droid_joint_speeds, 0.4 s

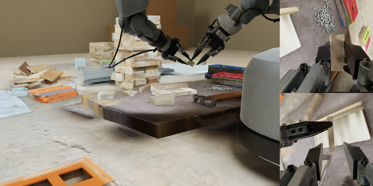R joints -72 71 -4 108 77 -18 43, 401 -9 141, 57 35 -74, -25 -79 -56, 30. L joints 10 -55 63 -61 -97 38 36, 439 -3 135, -9 -84 -54, -29 -50 82, 19. Camera -371 772 260, 81 -54 -23, -55 -83 -1

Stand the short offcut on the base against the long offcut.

[0.08, -0.02, -0.06, -0.07, 0.05, 0.03, -0.01, 0.70, 0.00, 0.00, 0.00, 0.00, 0.00, 0.00, 0.00, 0.88]
